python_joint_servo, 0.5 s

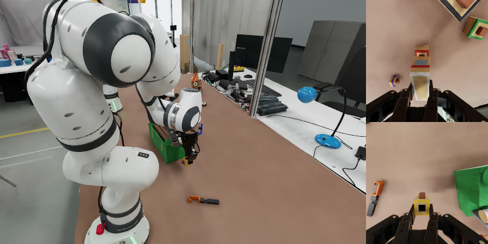R joints 63 -16 -36 -163 -18 148 -135, 310 -347 103, 0 0 -100, 3 100 0, 32. L joints -27 16 -14 -127 8 112 0, 313 282 89, -35 36 -87, -72 -69 1, 32. Camera 53 -936 716, 30 79 -53, 93 -36 0
right.servo_j([1.091, -0.283, -0.635, -2.836, -0.306, 2.588, -2.364])
right.gripper.move(0.032)
left.servo_j([-0.473, 0.283, -0.246, -2.214, 0.131, 1.952, 0.001])
left.gripper.move(0.032)

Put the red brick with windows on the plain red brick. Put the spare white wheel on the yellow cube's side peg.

right.gripper.move(0.000)
left.servo_j([-0.472, 0.299, -0.245, -2.209, 0.138, 1.963, -0.004])
left.gripper.move(0.000)
